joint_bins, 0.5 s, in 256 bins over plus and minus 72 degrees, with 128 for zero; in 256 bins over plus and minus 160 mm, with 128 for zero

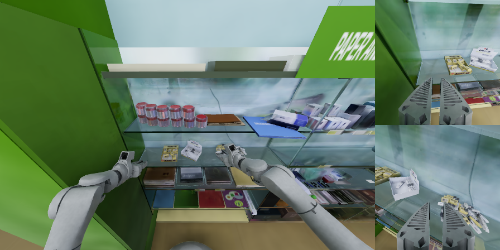R joints -60 -38 -8 -129 25 -51 -6, 611 -211 89, 84 17 -52, 34 -90 26, 43. L joints 72 8 -16 -145 -1 69 -22, 521 302 98, 81 -8 -59, -10 -99 0, 25. Base. Camera 58 25 638, 87 0 -50, -1 -100 0

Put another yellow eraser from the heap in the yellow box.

108 104 151 153 124 167 160 94 128 128 128 128 128 128 128 53 128 128 128
